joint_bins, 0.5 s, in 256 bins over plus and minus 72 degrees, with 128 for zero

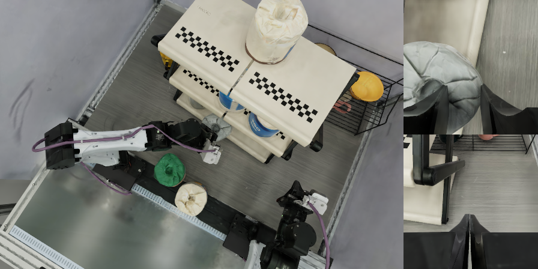R joints 0 17 35 -33 0 -1, 213 -303 236, 97 1 -25, 2 -100 2, 0. L joints -51 76 47 -8 9 44, 241 8 148, 38 -71 -59, -87 -7 -49, 33. Camera 70 -35 988, 19 10 -98, 47 -88 0

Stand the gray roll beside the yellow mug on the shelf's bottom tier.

128 128 127 130 127 129 0 128 128 128 128 128 128 0
